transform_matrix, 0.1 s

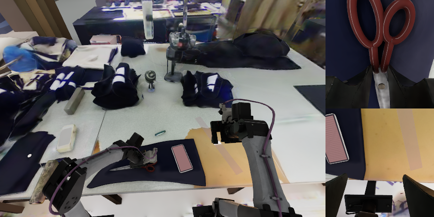R 271 -352 258, 50 0 -87, -2 -100 0, 86. L 266 77 31, -1 -40 -92, -100 4 -1, 24. Camera -48 -41 853, 68 -5 -73, -8 -100 -1
right matrix: 0.865 -0.016 0.502 0.271 -0.016 -1.000 -0.005 -0.352 0.502 -0.004 -0.865 0.258; gripper: 0.086
left matrix: -0.040 -0.999 -0.011 0.266 -0.916 0.041 -0.398 0.077 0.398 -0.006 -0.917 0.031; gripper: 0.024

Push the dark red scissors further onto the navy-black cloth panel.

right matrix: 0.865 -0.015 0.501 0.271 -0.015 -1.000 -0.005 -0.352 0.501 -0.003 -0.865 0.258; gripper: 0.087
left matrix: -0.046 -0.999 -0.018 0.264 -0.913 0.049 -0.405 0.075 0.405 -0.002 -0.914 0.033; gripper: 0.000
